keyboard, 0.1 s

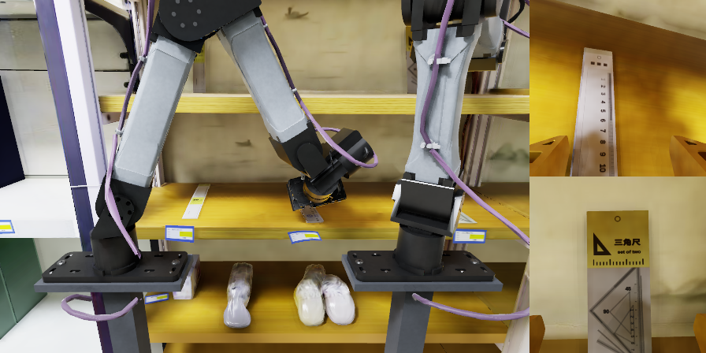R 419 -76 795, 1 -12 99, 100 1 -1, 92. L 112 243 659, 9 46 88, 97 -24 3, 61. Camera 293, 0 29 96, 100 0 0

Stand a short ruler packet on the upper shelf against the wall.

L> d1 f1 w3 x1
